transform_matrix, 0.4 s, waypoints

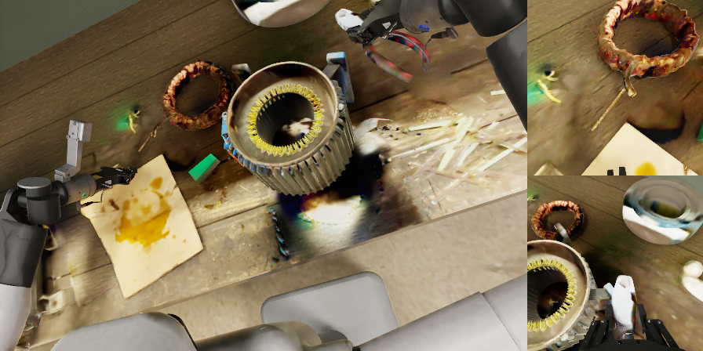R 515 -347 308, 62 39 -68, 54 -84 0, 29. L 548 281 62, 45 -29 -84, -54 -84 0, 6. Camera 73 -256 858, 38 22 -90, -21 -93 -31
right matrix: 0.573 0.539 0.617 0.515 0.370 -0.842 0.392 -0.347 0.731 0.003 -0.682 0.308; gripper: 0.029
left matrix: 0.708 -0.544 0.451 0.548 -0.461 -0.839 -0.289 0.281 0.536 -0.003 -0.844 0.062; gripper: 0.006

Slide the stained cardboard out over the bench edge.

right matrix: 0.573 0.539 0.618 0.515 0.370 -0.842 0.392 -0.347 0.731 0.004 -0.682 0.308; gripper: 0.000
left matrix: 0.805 -0.308 0.507 0.600 -0.219 -0.949 -0.229 0.349 0.551 0.074 -0.831 0.042; gripper: 0.001
